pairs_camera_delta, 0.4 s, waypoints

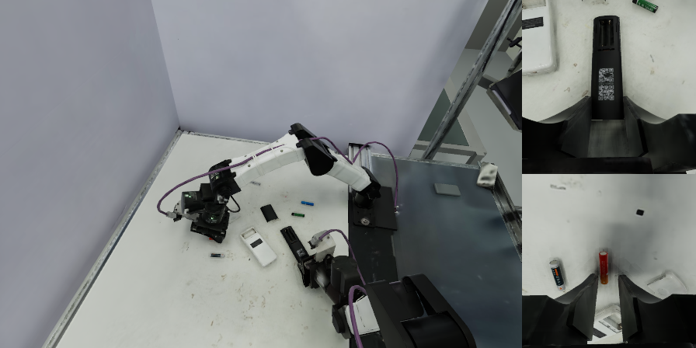R -131 188 926, -28 64 72, 7 -73 68, 24. L 134 256 868, -38 -36 85, 91 -30 28, 40. Camera 826, 1 -68 -73

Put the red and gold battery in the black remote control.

R: position x=-15 y=-3 z=-10 rotation rx=-0.3 ry=-4.1 rz=+2.6 grip=+1 | L: position x=+0 y=+29 z=+6 rotation rx=-5.5 ry=+0.5 rz=-1.1 grip=-21
